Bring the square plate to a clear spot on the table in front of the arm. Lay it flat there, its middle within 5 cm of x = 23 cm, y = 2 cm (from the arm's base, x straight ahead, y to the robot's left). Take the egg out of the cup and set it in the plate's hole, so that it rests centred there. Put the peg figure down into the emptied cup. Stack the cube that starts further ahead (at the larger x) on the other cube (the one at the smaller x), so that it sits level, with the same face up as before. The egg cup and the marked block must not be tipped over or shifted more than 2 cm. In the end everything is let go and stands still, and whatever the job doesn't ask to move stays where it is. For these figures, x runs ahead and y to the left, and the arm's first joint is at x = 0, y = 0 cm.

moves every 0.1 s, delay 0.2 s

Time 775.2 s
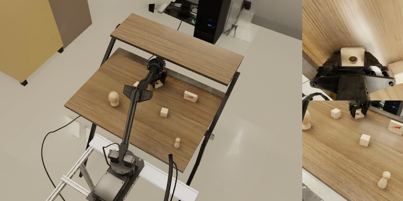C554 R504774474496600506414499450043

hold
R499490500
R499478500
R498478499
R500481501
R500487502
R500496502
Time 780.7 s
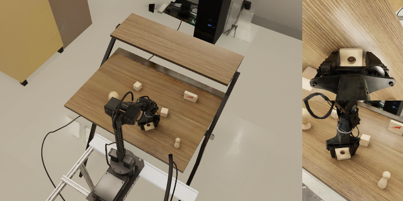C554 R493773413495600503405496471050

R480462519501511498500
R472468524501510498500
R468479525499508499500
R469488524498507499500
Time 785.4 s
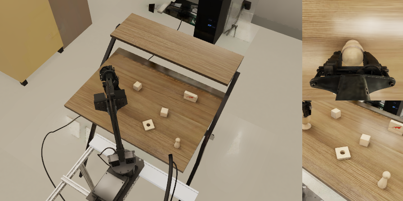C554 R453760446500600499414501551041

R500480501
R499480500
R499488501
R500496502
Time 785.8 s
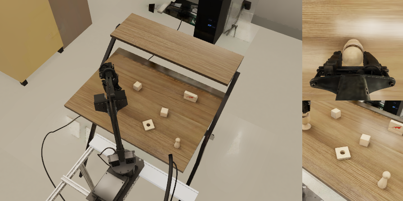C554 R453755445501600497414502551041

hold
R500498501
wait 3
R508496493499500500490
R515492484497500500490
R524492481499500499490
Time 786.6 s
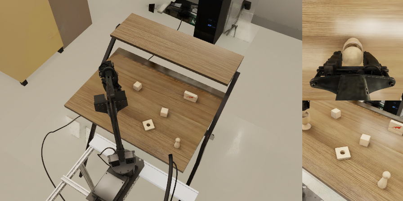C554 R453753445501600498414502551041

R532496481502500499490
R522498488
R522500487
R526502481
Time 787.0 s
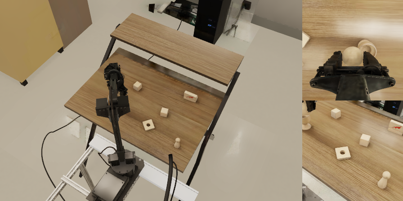C554 R462750439500600497414502551041

R531502477
R532503477
R531504477
R526504480
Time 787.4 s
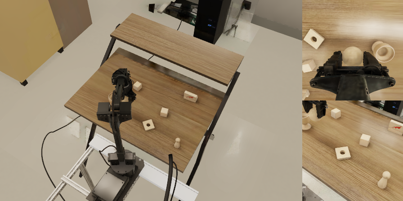C554 R470751432500600497413502550041

R526505481
R529507478
R522506483
R519507485
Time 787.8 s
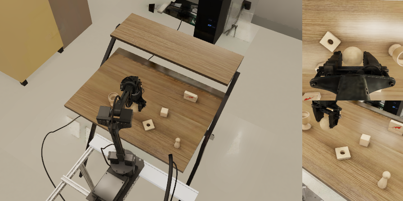C554 R481753424500600498413501549041

R521511484
R520517483498502500490
R515520486497502500490
R509517490497500500490
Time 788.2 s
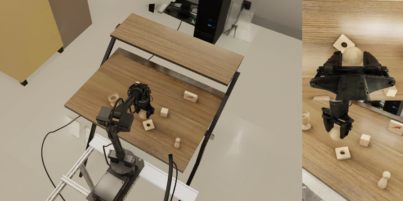C554 R489757418500600498414501550041

R506515493
R504516495
R503514495
R502509496
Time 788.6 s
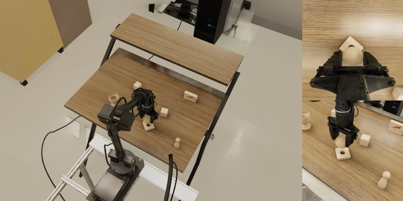C554 R492762415501600499414502551041

R502507497
R501509498
R501510497
R501508497
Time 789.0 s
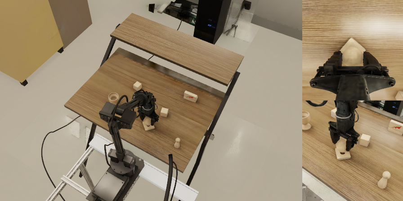C554 R493765415501600498414502551041

R500503500499500501490
R501499503500501501490
hold
hold
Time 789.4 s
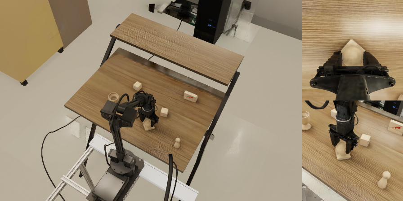C554 R493767415501600498414502551041

R500501498
R500501498
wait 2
R500496500501500500514
R501492501502500499511
R500487500501500499508
R500484499
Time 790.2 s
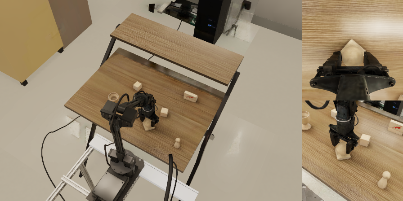C554 R493767414501600497414502551046

R506476497502500500489
R511472492502500500488
R520476486502501499493
R525483481
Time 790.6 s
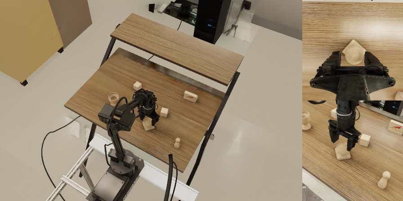C554 R494761413500600496414502550043

R523488482
R524491481
R527492478
R520494483501502500500
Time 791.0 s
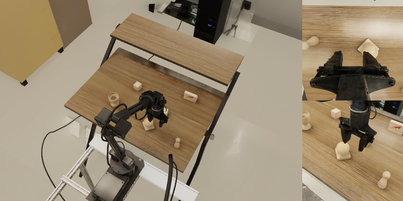C554 R502755406500600497413501550039

R518499485501502501500
R520503482499501502500
R522502481500503502500
R520500483502503502500
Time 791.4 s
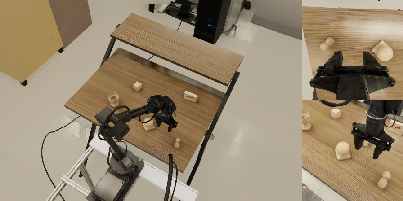C554 R511753399500600499413501549039

R520502486502503501500
R520503490502502498500
R513503494
R506506494501501501500
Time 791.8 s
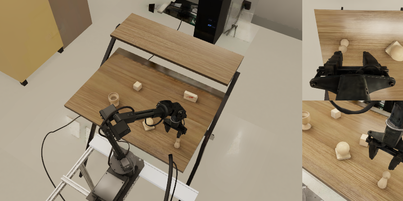C554 R519753393499600500414499551039

R503510494
R501511493499501502500
R500507495
R500506498
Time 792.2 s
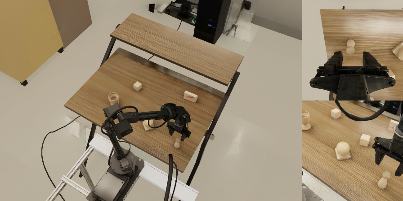C554 R523755391500600501414499552039

R501507500
R499509499
R499507499
R501501501
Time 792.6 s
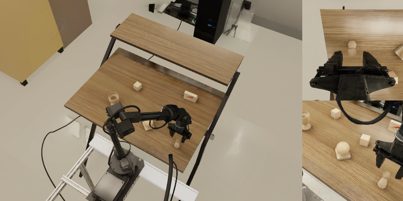C554 R523757390500600501415499552039

R503497502500499498500
R502498501
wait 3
R499507499499500500500
R499512498498499500500
R499513497
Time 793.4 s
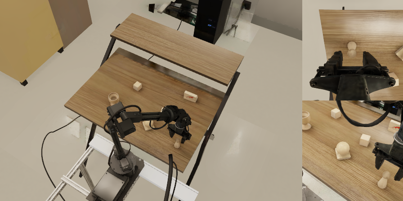C554 R523758390500600501415499552039

R498509498
R498508498
R500508499
R499509499
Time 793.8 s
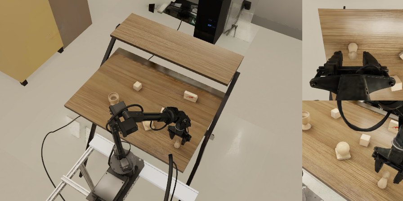C554 R524762390501600501414500552039

R499509499
R500504500499499500471
R502498501500500500471
R502498501500500500484
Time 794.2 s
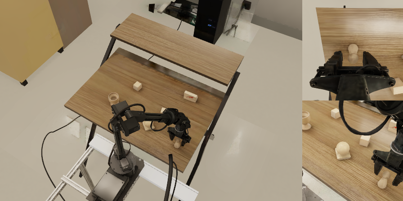C554 R524764390501600501414500552033

R501500500500500500492
R500500500500500500492
R499500500500500501492
R500487500500500500490
R500475500501500498490
R502474500
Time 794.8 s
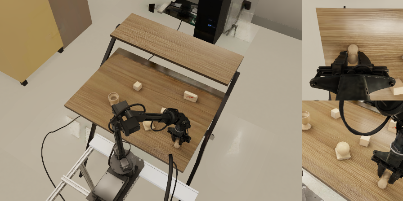C554 R523764390500600500414500552019

R502476501
R500488500
R501497500
hold
